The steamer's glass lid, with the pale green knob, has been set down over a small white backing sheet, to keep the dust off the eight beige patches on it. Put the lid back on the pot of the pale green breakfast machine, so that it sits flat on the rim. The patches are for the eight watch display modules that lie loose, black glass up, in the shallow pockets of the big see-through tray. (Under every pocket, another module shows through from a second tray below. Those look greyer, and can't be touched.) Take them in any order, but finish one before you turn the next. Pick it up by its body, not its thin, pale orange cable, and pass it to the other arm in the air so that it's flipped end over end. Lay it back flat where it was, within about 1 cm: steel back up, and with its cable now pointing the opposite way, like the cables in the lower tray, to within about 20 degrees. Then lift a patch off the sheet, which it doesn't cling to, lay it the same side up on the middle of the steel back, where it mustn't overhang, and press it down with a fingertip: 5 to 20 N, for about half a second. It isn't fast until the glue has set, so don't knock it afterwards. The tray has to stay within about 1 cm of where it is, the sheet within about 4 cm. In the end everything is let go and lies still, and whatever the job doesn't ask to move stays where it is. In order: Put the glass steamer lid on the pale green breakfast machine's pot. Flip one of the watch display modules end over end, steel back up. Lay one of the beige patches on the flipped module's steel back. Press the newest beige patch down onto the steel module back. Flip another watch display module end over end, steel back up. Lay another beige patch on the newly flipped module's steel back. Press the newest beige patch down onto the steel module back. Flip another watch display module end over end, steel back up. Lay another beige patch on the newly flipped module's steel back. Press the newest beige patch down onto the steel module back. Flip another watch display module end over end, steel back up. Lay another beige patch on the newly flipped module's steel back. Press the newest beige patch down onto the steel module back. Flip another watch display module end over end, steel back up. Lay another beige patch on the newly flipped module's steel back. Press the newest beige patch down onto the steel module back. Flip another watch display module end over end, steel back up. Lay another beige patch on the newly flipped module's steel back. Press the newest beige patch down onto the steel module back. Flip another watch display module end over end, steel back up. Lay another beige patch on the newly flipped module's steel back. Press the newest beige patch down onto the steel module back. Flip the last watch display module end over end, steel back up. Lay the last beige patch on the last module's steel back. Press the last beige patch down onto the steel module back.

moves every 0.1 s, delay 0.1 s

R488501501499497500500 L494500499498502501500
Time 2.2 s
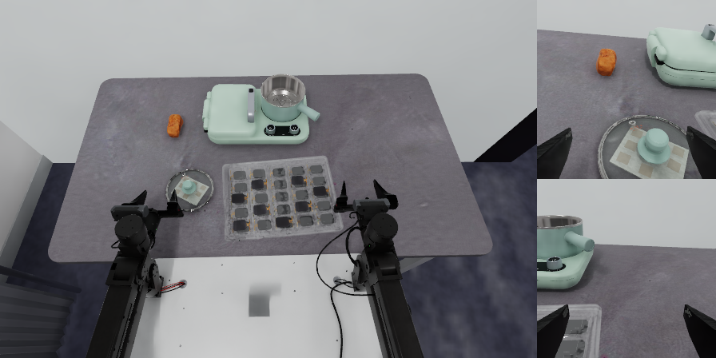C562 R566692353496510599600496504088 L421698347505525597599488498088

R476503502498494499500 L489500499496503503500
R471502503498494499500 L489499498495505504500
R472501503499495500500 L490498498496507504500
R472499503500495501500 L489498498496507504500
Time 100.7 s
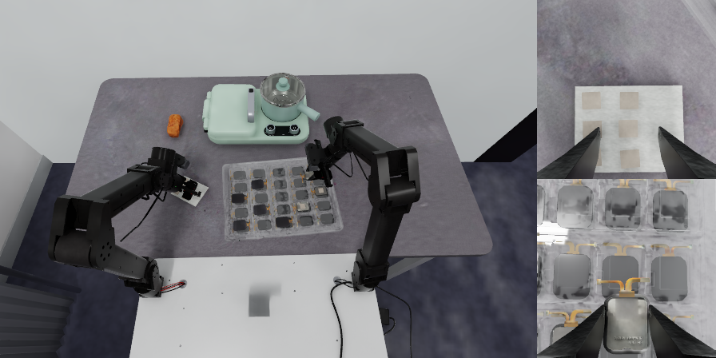C562 R535721373459591495488500599033 L434722363518591537589501454044

hold
hold
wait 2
R490504499 L503505506500500500484
R483507498 L506508511500500500484
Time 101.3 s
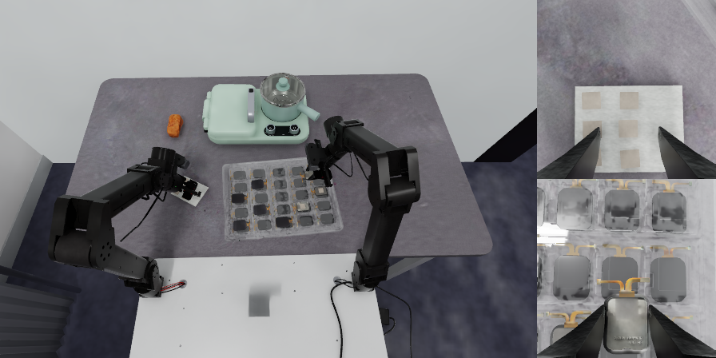C562 R534721373458591495488500599033 L434723363518591536589500454039

R485507499 L505506511501500500490
R488508499 L503505510
R490508500 L502506509
R490508499 L502506508
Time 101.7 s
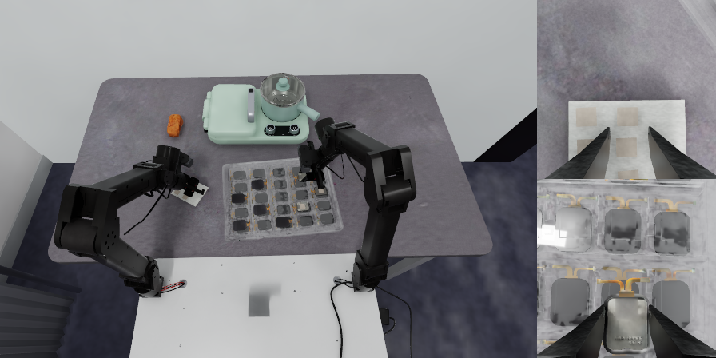C562 R528723372458591495487500599033 L436726366519592536589500454029

R493507499 L501505508
R496505500 L500503506
R498507501 L499503504
R499509501 L499504503
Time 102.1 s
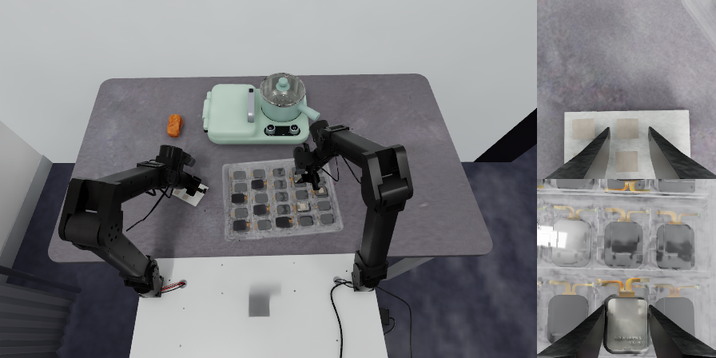C562 R525724372458590495488500599033 L437727368519591536589500454029

R500510500 L499506503
R500510500 L499507502
R500507500 L498505501
R501505500 L498503500
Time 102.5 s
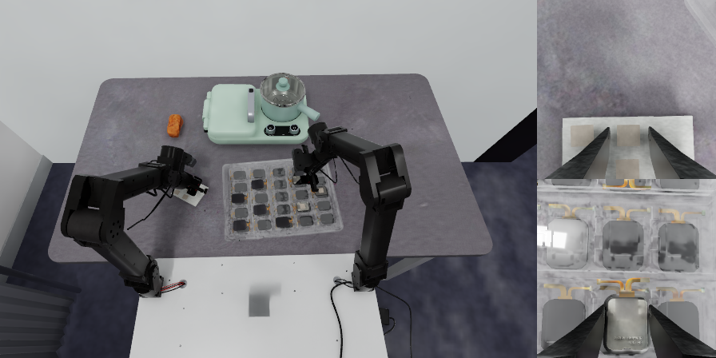C562 R525727371458590494488500599033 L437729369519591536589500454029

R501503501 L498502500
R502503501 L498502500
R502502501 L498502500
R502502501 L498502500
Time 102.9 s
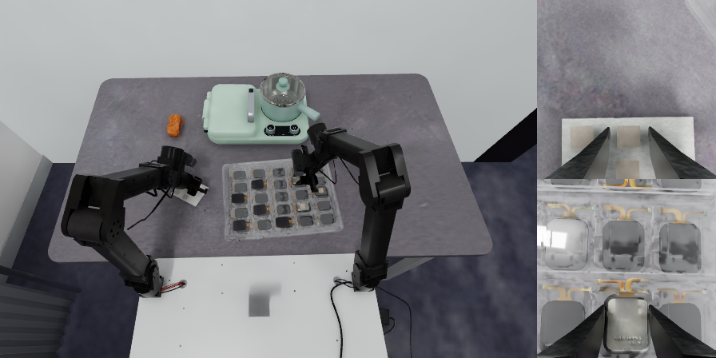C562 R524727371458590495488500599033 L437729369519591537589500454029

R501502500 L498502499
R501502500 L499501499
hold
hold
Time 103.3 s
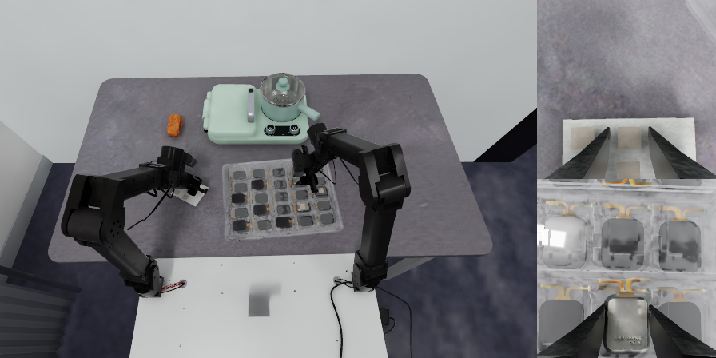C562 R525728372458591495488500599033 L437729369519591537589500454029

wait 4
R501500500500500500514 L499501499499500500480
R500500500500500500510 L499501499499500500480
R501500499500500500505 L499501499499500500488
L499501499499500500494
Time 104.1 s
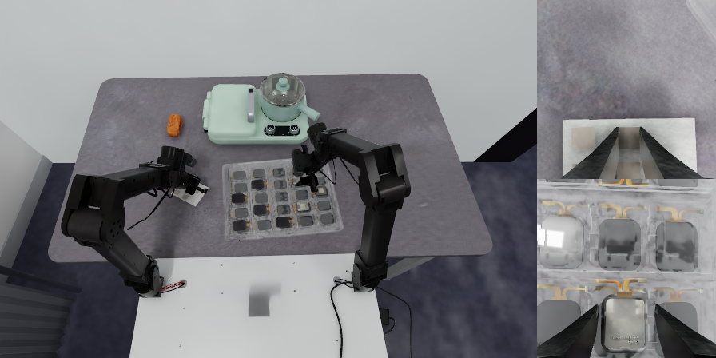C562 R525728372458591496488499599043 L437729369519591537589501454016

L499501499499500500494
L499501499500500500494
R500497498 L499497500500500500504
R499493498 L500494500
R503481497500506502500 L504481500500506500500
R507469498501512506500 L509469502501513500500
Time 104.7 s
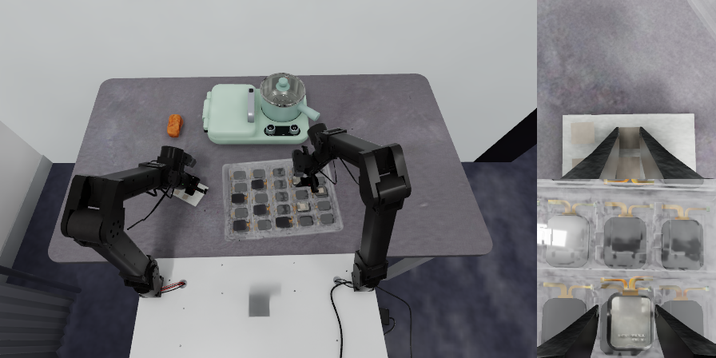C562 R525726370459591495490501599043 L436728367518592534588500453016

R515471498502512507500 L521472506503515499500
R520480495501510507500 L531485504502513498500
R523485493501508506500 L536494502502512498500
R522483494501507506500 L535494504502511498500
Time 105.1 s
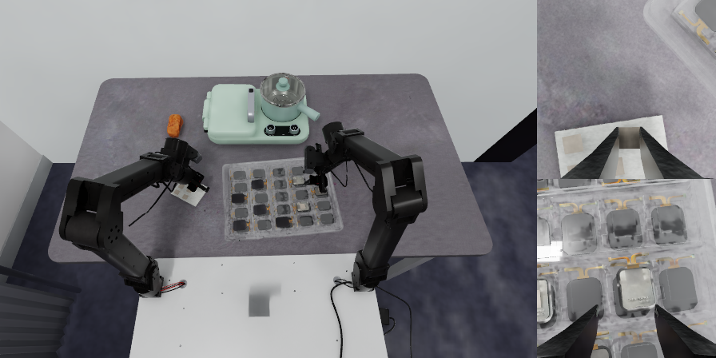C562 R534719368453588503505500600043 L444722368523592530579500439016

R522483494502507506500 L535493506503510498500
R522484493502506505500 L535492506503510498500
R522483494502506505500 L535493505503510498500
R522483494502506505500 L534493505503510498500
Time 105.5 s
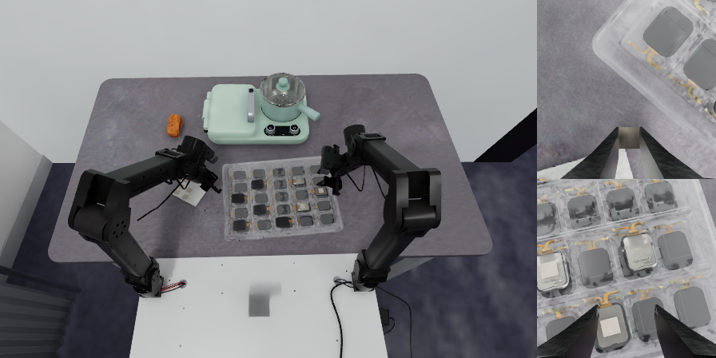C562 R544714366450586508515499599043 L456722368527592527571500430016

R522483493502506506500 L535494504503510498500
R522484493502506506500 L535493505503510498500
R522484493503506505500 L535493505502510498500
R522483493503506505500 L535493504502510498500
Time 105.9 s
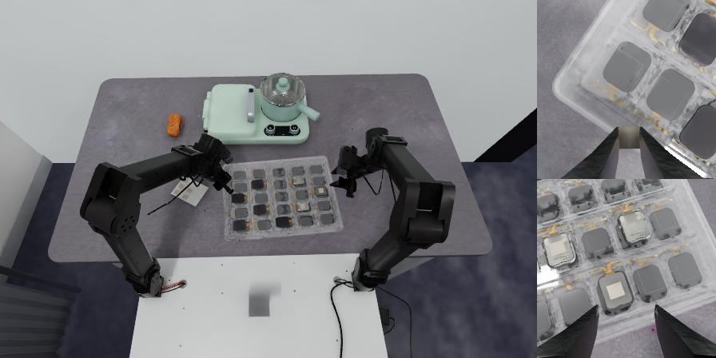C562 R554709363447584513525500597043 L468721369530592524562500422016

R523483493503506505500 L535494503502510498500
R523483493502506505500 L536494503502510497500
R523483493502506505500 L536494503502510497500
R522482494503506505500 L536493503502510497500
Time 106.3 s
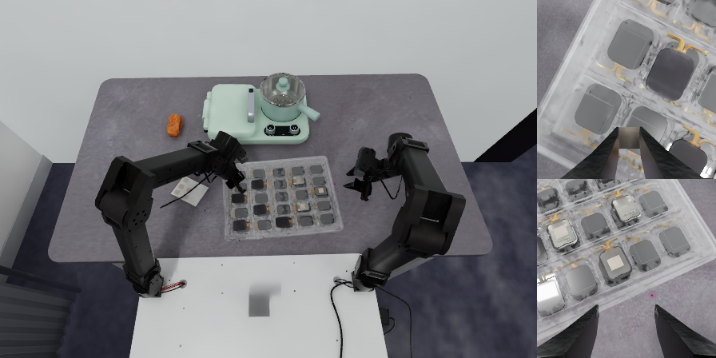C562 R564705359445582519534501594043 L479721370532592521553500415016

R513486498504503504500 L537493502502511497500
R503491501503500502500 L537493502501511497500
R498493503503499502500 L537494501501511497500
R498494504 L536494500501510497500
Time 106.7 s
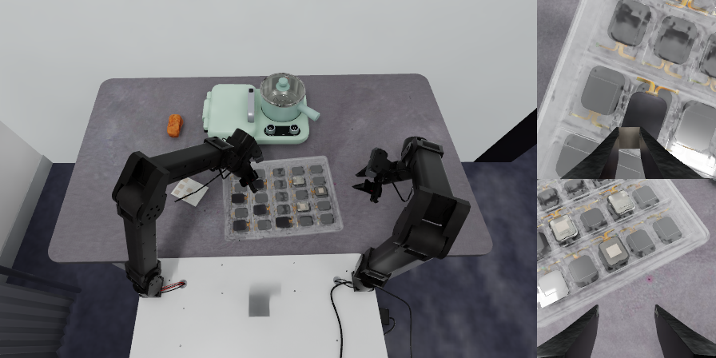C562 R568703358444580521537501593043 L489721370535592517543500410016

R498494504 L536494500501510497500
R499494503 L536494501501511497500
R499496503 L537494501501511497500
R499497501 L536494500501511497500
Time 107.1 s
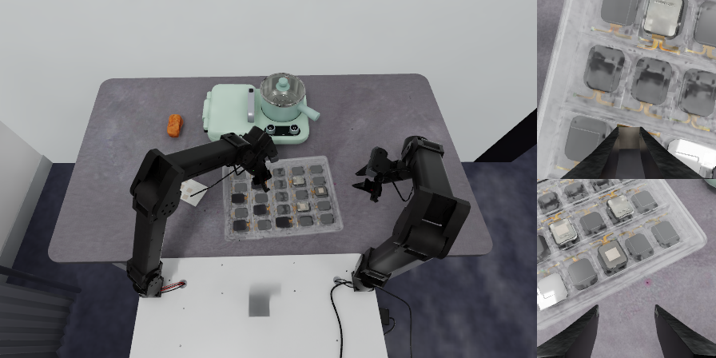C562 R567702358443579522536501593043 L501720371537592513532500405016

R500498501 L525495499501507497500
L522495499500507498500
L524495500500507498500
L525495499501507497500
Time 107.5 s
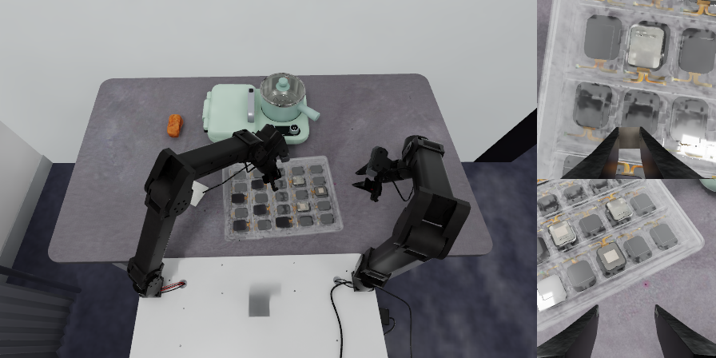C562 R567702359443579522536500593043 L509720372537592510524500403016

L517496498500505497500
L515496500501504497500
L516495500501504497500
L517495500501505497500
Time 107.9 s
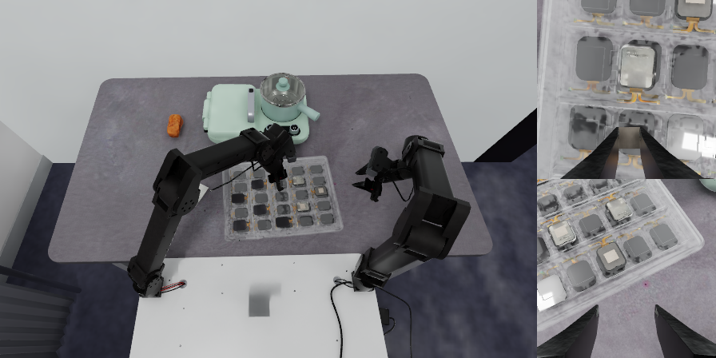C562 R567702359443579523536500593043 L514720371538592508519500402016

L516495499500504497500
L515496500500504497500
L515496499500504497500
L515496499500504497500
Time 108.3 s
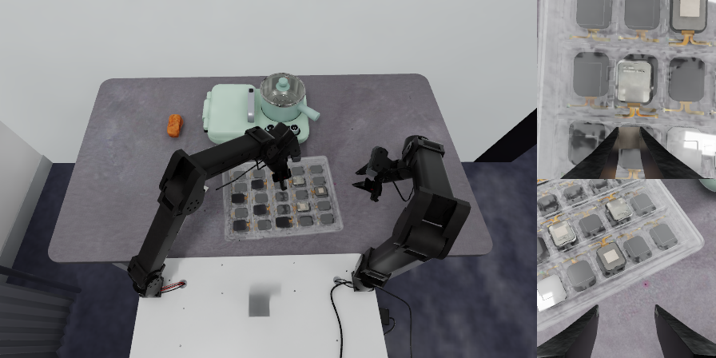C562 R567702359443579523536500593043 L517720372538592506516500401016

L512496499500503497500
L509496499501502497500
L508496499501502497500
L508496500501502497500
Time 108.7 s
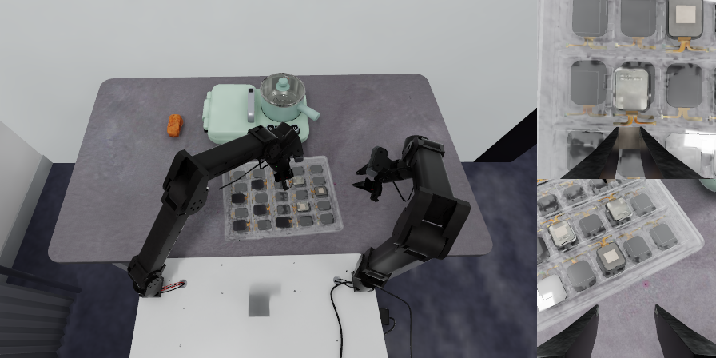C562 R567702359443579523536500593043 L518720371538592505514500401016

L507496500501501497500
L507496500501501497500
L507496500501501497500
L504497500
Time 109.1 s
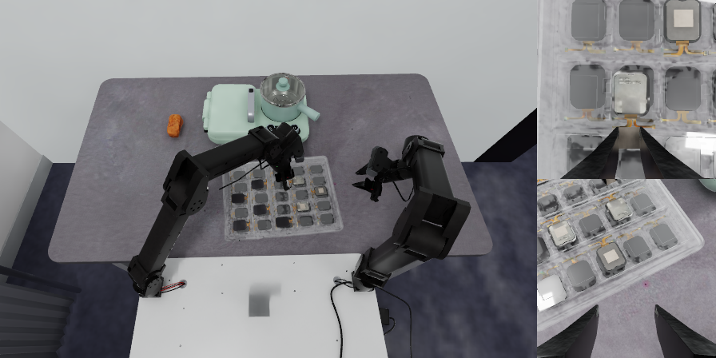C562 R567702359443579523536500593043 L520720371539592506513500401016

L502498500
hold
hold
hold
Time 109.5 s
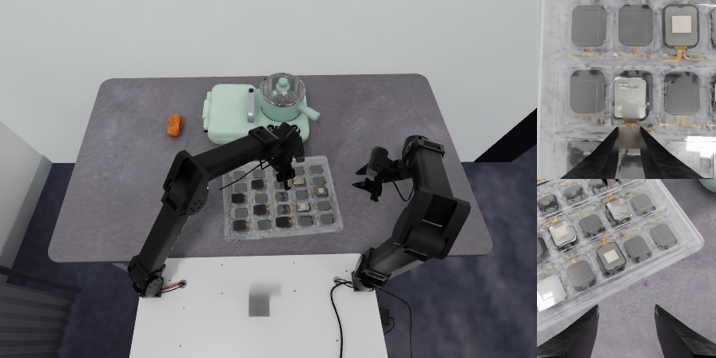C562 R567702359443579523536500593043 L520719371540591506513500401016

L508503500
L514506501500502500500
L513507500
L508510499
L507509500
